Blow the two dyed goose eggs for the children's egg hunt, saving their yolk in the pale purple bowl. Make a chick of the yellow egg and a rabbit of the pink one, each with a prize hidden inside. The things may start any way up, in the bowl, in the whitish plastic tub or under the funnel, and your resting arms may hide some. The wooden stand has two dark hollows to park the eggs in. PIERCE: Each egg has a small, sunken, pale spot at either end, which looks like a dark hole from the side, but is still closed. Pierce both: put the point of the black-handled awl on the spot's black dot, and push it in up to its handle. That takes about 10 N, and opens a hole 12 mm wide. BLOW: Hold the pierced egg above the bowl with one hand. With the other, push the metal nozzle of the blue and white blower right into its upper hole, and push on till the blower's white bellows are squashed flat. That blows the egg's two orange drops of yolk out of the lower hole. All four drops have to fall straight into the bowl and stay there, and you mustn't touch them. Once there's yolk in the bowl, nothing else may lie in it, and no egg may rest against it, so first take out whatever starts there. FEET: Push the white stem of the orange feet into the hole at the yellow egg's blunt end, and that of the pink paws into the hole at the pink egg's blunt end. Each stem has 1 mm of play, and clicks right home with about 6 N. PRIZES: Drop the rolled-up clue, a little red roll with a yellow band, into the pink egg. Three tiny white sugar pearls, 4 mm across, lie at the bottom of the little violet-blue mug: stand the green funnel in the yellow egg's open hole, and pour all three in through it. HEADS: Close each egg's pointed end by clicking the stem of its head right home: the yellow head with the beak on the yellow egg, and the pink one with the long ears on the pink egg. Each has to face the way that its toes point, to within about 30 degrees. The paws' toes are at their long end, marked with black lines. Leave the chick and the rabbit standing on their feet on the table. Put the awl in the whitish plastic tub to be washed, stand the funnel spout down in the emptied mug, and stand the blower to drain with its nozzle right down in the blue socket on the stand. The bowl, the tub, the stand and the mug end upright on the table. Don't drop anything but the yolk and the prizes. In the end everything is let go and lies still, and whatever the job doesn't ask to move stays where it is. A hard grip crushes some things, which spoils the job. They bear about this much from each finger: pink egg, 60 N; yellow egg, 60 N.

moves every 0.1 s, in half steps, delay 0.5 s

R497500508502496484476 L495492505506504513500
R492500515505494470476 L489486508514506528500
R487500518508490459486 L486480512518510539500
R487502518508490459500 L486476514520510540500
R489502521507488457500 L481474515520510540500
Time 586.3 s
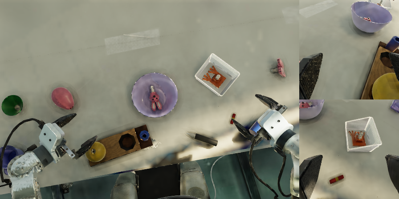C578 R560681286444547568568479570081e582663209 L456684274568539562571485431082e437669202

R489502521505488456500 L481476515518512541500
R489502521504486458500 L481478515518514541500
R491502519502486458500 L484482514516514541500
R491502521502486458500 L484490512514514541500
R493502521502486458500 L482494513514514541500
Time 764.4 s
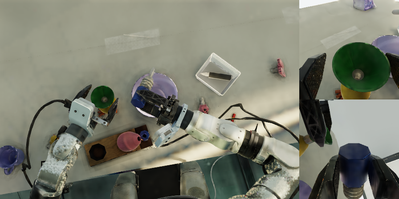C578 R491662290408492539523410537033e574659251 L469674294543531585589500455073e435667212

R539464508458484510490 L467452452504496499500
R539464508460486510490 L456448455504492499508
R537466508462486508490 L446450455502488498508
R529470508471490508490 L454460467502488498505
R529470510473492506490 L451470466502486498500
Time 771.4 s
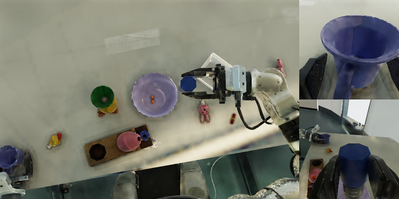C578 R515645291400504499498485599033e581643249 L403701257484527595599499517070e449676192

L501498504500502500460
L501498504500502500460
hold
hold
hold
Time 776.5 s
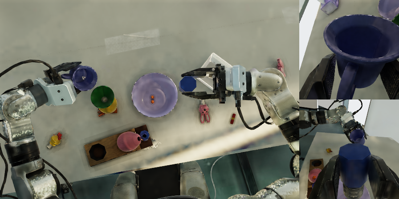C578 R515645291400504499498485599033e581643249 L457668305567547558523561424048e437657236

L507480505507502497490
L507482505505502497490
L505482505505500495490
L505482505505500495490
L507482507507500497490
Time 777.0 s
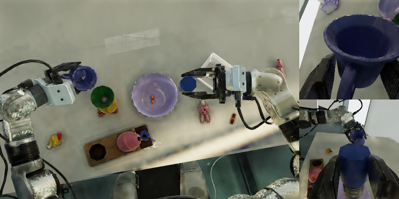C578 R515645291400504499498485599033e581643249 L457668305567547557523561424048e437657236

L507480507507500497490
L505482505507502497490
L505484505
L503484505
L505484505
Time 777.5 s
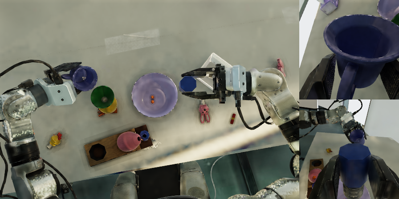C578 R515645291400504499498485599033e581643249 L457668305567547558523560424048e437657236

L505482505505500497490
L507482507505500497490
L507482507505500497490
L505482507505502497490
L505482505507502497490
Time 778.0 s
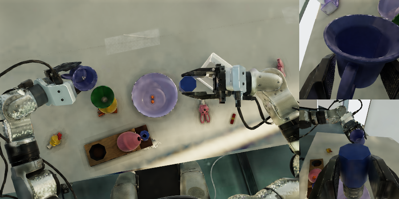C578 R515645291400504499498485599033e581643249 L457668305567547558523561424048e437657236

L505482505507502497490
L507482505507502497490
L507482505507502497490
L507482505505502497490
L507482505505502497490
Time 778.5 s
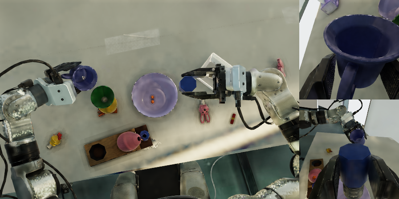C578 R515645291400504499498485599033e581643249 L457668305567547558523561424048e437657236

L507482505505500497490
L507482507507500495490
L507482507507502495490
L505482505507502497490
L507482505505502497490
L507482505505502497490
L507482505505500497490
L507482505505500497490
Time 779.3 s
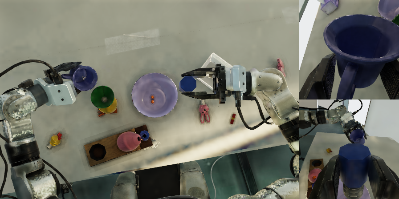C578 R515645291400504499498485599033e581643249 L457668305567547558523561424048e437657236

L507480505507502495490
L505482507507502495490
L505482507507502497490
L507482505505502497490
L507482505505502497490
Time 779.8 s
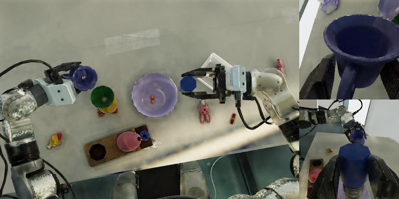C578 R515645291400504499498485599033e581643249 L457668305567547558523560424048e437657236

L507482505505502497490
L507482505507502497490
L507482505507502495490
L507480505507502495490
L507480507505500495490
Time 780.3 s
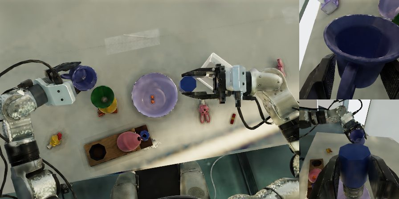C578 R515645291400504499498485599033e581643249 L457668305567547557523560424048e437657236

L507482507505500495490
L507482507505500495490
L507482505507502497490
L507482505507502497490
L507482505507502497490
L507482505507502497490
L507482505505502497490
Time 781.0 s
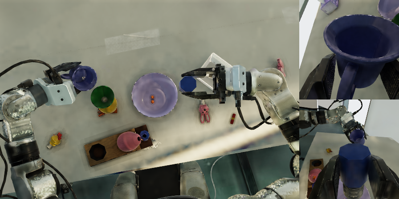C578 R515645291400504499498485599033e581643249 L457668305567547558523560424048e437657236

L510482503516502504490
L510482502524502514490
L510482500533502523490
L510480500535502526490
L510478500535502526490
L510476502535502526490
L510476502534502527490
L510476500534502527490
L510474498534502527490
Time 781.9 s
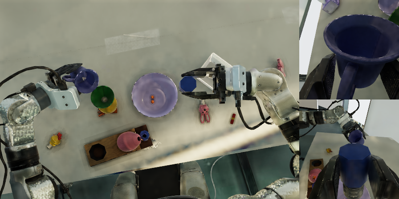C578 R515645291400504499498485599033e581643249 L458668304562547563515572432048e436658233

L510474498536500528490
L508474503526500518490
L503476507517500507490
L501476508510500500490
L499480506506500499490
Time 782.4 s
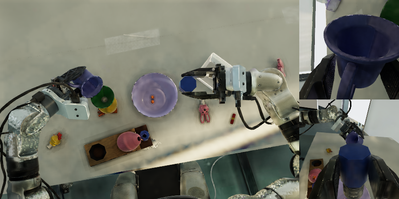C578 R515645291400504499498485599033e581643249 L459668302553546571497585448048e434659227

L499482506506498499490
L499482506506498499490
L499482506507498497490
L499482506507500497490
L499482506505500497490
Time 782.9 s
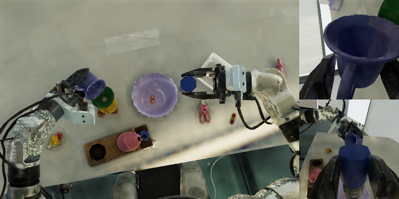C578 R515645291400504499498485599033e581643249 L460667302550544575489589456048e433659225

L499482506
L499482506505498497490
L499482506505498497490
L499482506507500497490
L501482504507500497490
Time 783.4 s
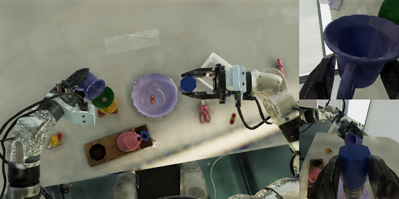C578 R515645291400504499498485599033e581643249 L460667302549544575488589456048e433659225

L499482504507500497490
L499484506505500497490
L499482506505500497490
L499482506505498497490
L501484504505500497490
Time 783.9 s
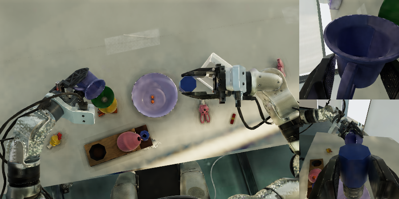C578 R515645291400504499498485599033e581643249 L460667302549544575488589456048e433659225

L501484504505500497490
L501484504505500497490
L501484506505500497490
L501484506505500497490
L499484504505500497490
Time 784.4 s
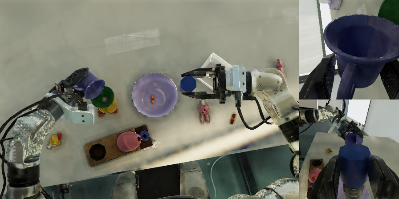C578 R515645291400504499498485599033e581643249 L460667302549544575488589456048e433659225

L499482504505500497490
L501482504505500497490
L501482506505500495490
L501482506507500495490
L501482506507500495490
L501482504507500497490
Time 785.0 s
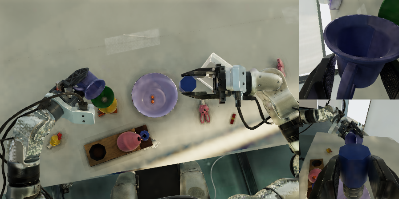C578 R515645291400504499498485599033e581643249 L460667302549544575488589456048e433659225

L501484504
L501484504
L501484506505498497490
L499484506505498497490
L499484506505498497490
L501484504
L501484504505500497490
